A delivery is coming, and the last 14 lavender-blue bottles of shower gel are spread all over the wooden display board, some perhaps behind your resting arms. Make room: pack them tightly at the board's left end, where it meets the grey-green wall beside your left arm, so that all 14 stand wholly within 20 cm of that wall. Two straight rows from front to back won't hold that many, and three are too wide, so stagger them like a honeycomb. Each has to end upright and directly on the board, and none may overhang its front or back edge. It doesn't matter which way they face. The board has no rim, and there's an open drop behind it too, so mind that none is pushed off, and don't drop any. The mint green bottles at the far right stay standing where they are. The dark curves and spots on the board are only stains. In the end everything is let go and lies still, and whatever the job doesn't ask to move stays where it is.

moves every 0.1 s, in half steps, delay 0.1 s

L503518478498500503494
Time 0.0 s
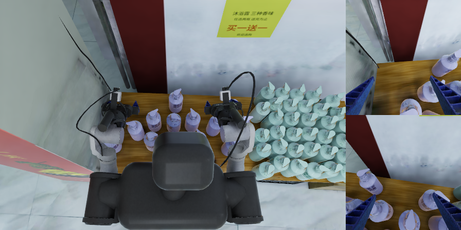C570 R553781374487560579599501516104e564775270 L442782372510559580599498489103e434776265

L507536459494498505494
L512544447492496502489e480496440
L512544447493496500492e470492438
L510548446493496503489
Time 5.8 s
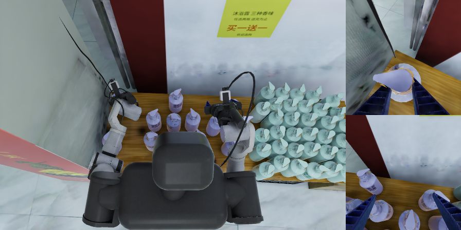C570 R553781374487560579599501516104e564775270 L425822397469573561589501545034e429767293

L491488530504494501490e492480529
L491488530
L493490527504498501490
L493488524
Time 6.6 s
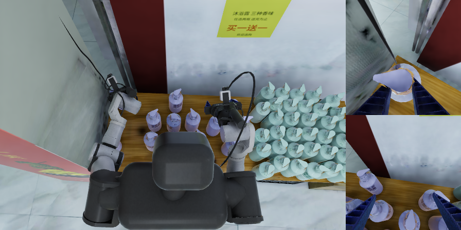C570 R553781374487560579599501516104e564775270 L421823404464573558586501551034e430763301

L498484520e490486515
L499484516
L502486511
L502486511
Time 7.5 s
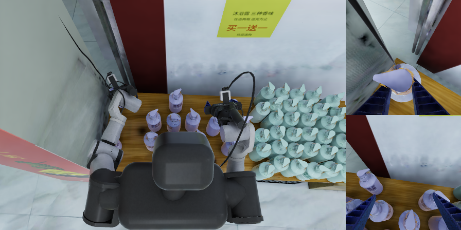C570 R553781374487560579599501516104e564775270 L421822406464572559586500551034e429761303

hold
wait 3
L496502512
L492504522
L492504522
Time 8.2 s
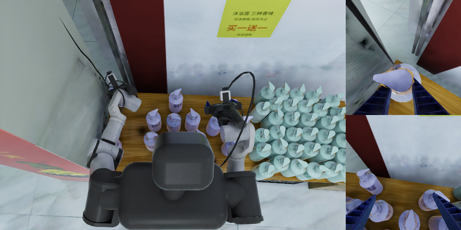C570 R553781374487560579599501516104e564775270 L420821409464572560586501551034e430760305

L496506512
L499506509
L500506510
L499506509
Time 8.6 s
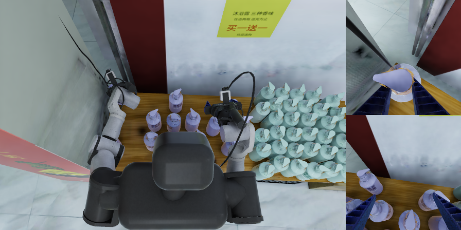C570 R553781374487560579599501516104e564775270 L419822411464572560586501551034e431757308

L499506509
L501506506
L502506504
L501508503
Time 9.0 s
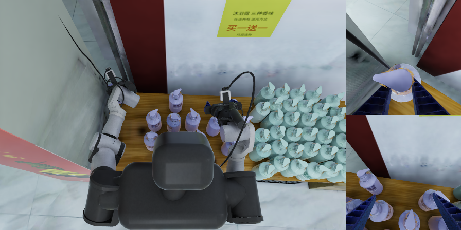C570 R553781374487560579599501516104e564775270 L419823413464572560586501551034e432756309

L500506500
L503504499
L503502499e495494504
Le495494504
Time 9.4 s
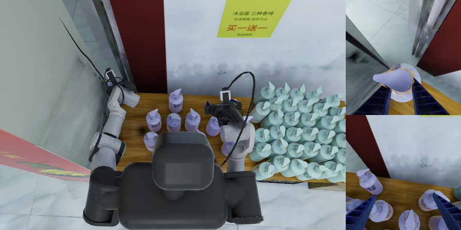C570 R553781374487560579599501516104e564775270 L418824413464572559586500551034e432755310

hold
hold
hold
hold
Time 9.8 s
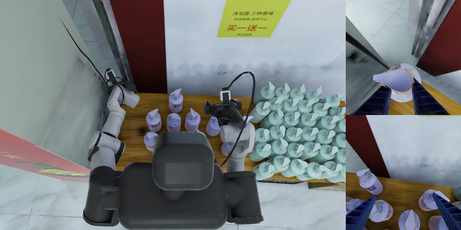C570 R553781374487560579599501516104e564775270 L419824413464572560586500551034e432755310

hold
hold
hold
L501500498498500499490
L503502499
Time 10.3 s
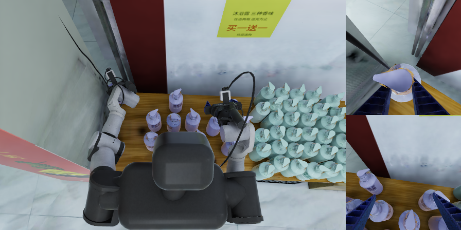C570 R553781374487560579599501516104e564775270 L419824413464572559586500551034e432755310

hold
hold
hold
hold
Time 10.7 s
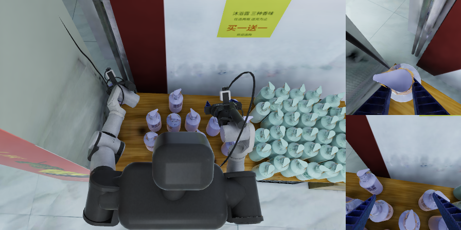C570 R553781374487560579599501516104e564775270 L419824413465573559586500551034e432755310

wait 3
L500500500500500500521
L500500500500500500521
L501502498498500499517
L497508493
L496506492
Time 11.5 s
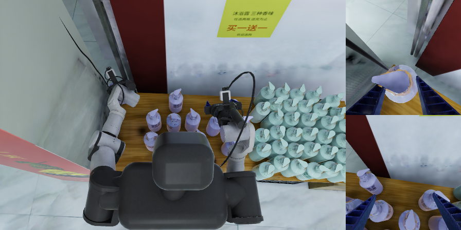C570 R553781374487560579599501516104e564775270 L419823414465572559586500551053e432755311

L496504495
L499504497
L512478479
L523454463
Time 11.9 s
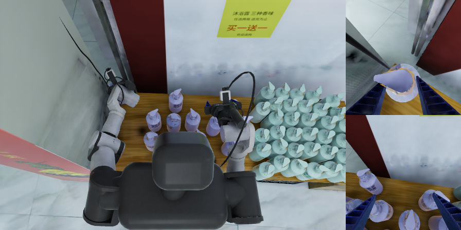C570 R553781374487560579599501516104e564775270 L419823412465573558586501551053e431755310

L534434458503504499500
L536426455504510501500
L543450452506514502500
L547480450504514501500
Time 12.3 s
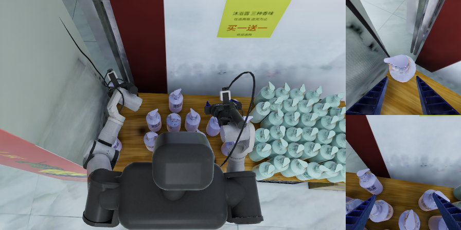C570 R553781374487560579599501516104e564775270 L426809402467571562588500547053e425761300

L549498446502514501500
L547498450503514502500
L549502446503514502500
L547502445504514501500
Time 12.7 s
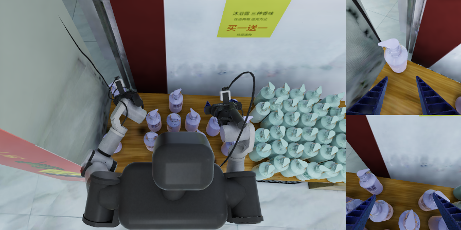C570 R553781374487560579599501516104e564775270 L435809393472570566592500539053e423766292

L547504445503514499505
L546504447502514501505
L548502448503514502500
L547502445504514501500
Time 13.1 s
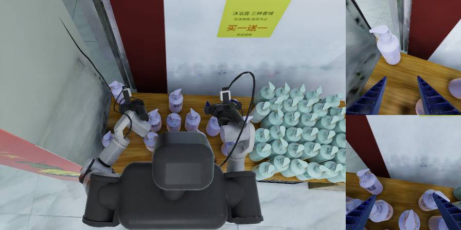C570 R553781374487560579599501516104e564775270 L444809382478568570595500530058e421769283

L547504445503514499500
L547504445502514501500
L549504446503514499500e506512453
L547504445503514499500e507512451
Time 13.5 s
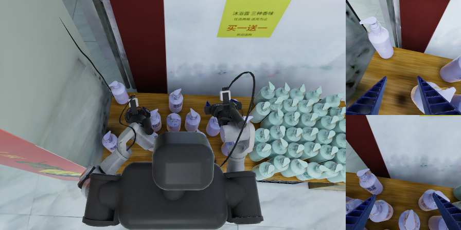C570 R553781374487560579599501516104e564775270 L454809371484566574598500521058e421772275

L550504445503514499500
L551502448503514499500
L533502467501510498500
L528502473501508498505
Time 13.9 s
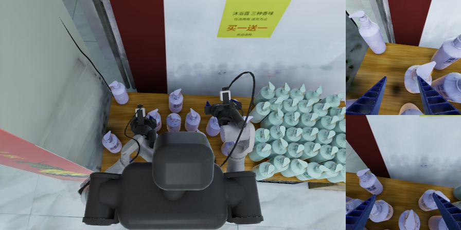C570 R553781374487560579599501516104e564775270 L462810361491564576599500512058e421773266

L528500470503508499505
L531502466501510498500
L520502478500506500500
L517502483502504501500
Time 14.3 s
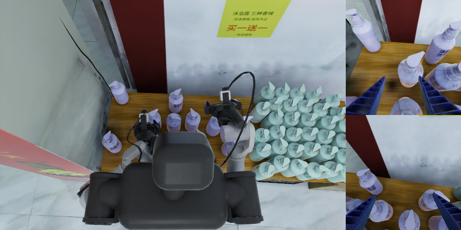C570 R553781374487560579599501516104e564775270 L467810356495563578600500506062e421773263

L517502483
L517502483499504497500
L514500487501504498500
L511500488
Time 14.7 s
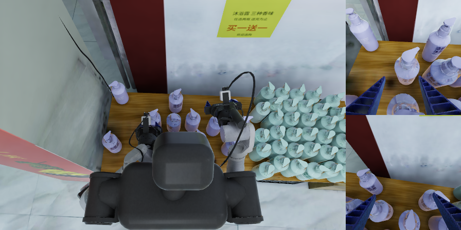C570 R553781374487560579599501516104e564775270 L470810353497562579600500504062e421773261

L512502486500504500500
L512502489
L511500488500504500500
L508500491
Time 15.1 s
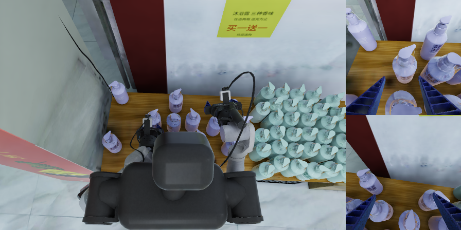C570 R553781374487560579599501516104e564775270 L472810351498562579600500502062e421773260

L505500496
hold
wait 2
L502516518
L501530537
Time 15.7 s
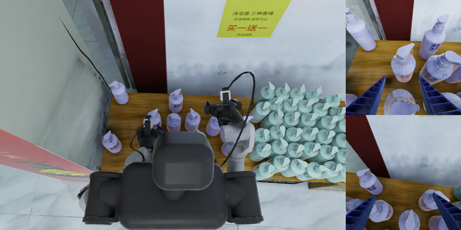C570 R553781374487560579599501516104e564775270 L473811352500562579600500501062e421773261

L495538550
L496538551
L495540550
L496540551
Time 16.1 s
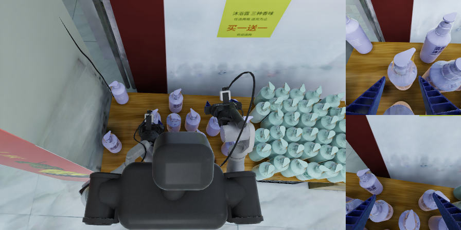C570 R553781374487560579599501516104e564775270 L473818361499562579600500501062e423774265

L495532543
L496524534
L497514518500498500460
L498504506500498500460
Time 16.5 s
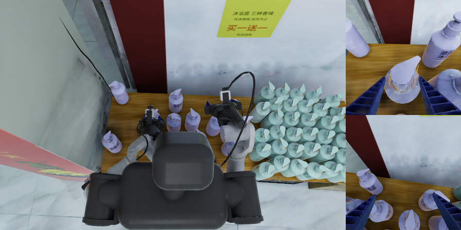C570 R553781374487560579599501516104e564775270 L472824368499562579600500501049e425774270

L498500503500500500460
L498500503500500500466
L499500502500500500466
L499500502500500500466
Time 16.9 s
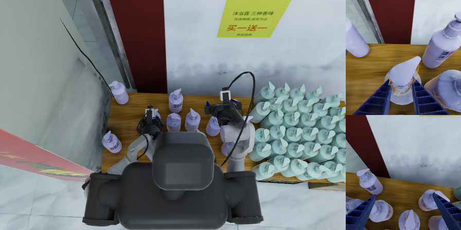C570 R553781374487560579599501516104e564775270 L472824368499562579600500501034e425774271

L495486507
L492474509500498500490
L477468530501492498490
L471466553504490498490
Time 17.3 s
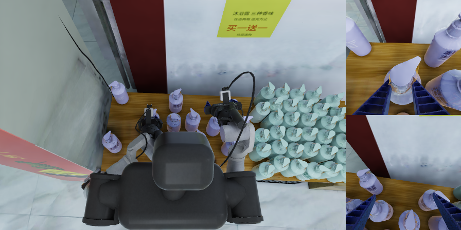C570 R553781374487560579599501516104e564775270 L470823370497564577600500504034e425773273

L462474562504486501490
L460488558503486499490
L463490557503486499490
L461488560504486501490
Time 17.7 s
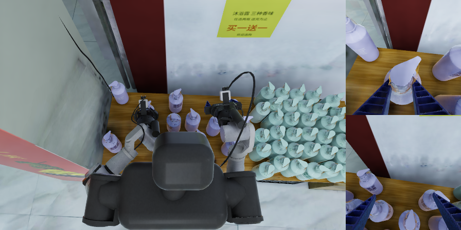C570 R553781374487560579599501516104e564775270 L462821379490563577599500512034e426772279

L464488560503486499490
L464488560503488499490
L464488560504488501490
L464490560504486501490
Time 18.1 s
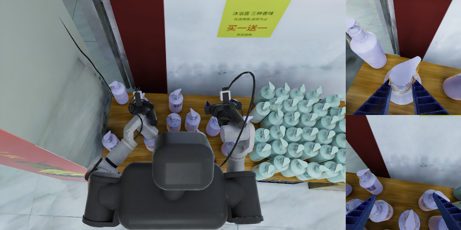C570 R553781374487560579599501516104e564775270 L454821390482563576598501522034e428770286

L479490537503492499490e500484532
L482490534503494499490e495484528
L481496535503494499490
L479494537504494501490
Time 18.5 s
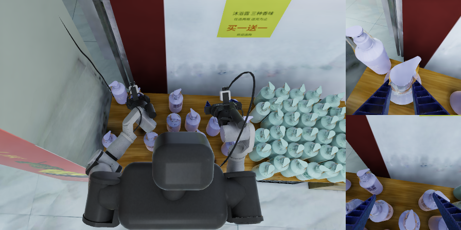C570 R553781374487560579599501516104e564775270 L448821398477563574596500529034e429768292

L489492526
L491490523503496499490
L493490524
L494490523503498499490
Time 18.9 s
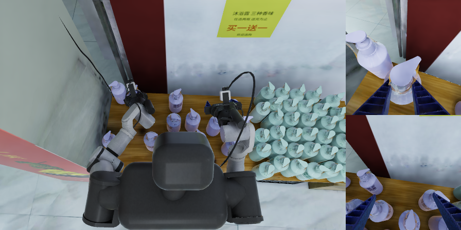C570 R553781374487560579599501516104e564775270 L445822402474563573594500533034e430766296

L495492518
L496492517503498499490e497488518
L497490518e496486519
L495490518503498502490
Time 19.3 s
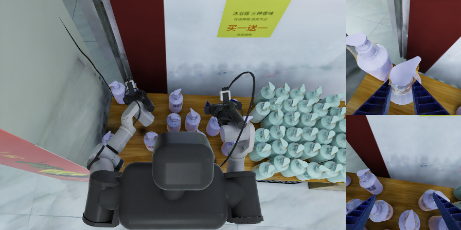C570 R553781374487560579599501516104e564775270 L443823404473563573594500535034e430765298

L496492517
L501490513
L503488509
L504488508
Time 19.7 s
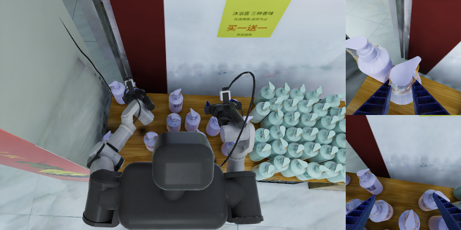C570 R553781374487560579599501516104e564775270 L442823405472563572593500536034e431764300

L504488508
L504490508
L504490508
L503490507
L502494504
L501496503
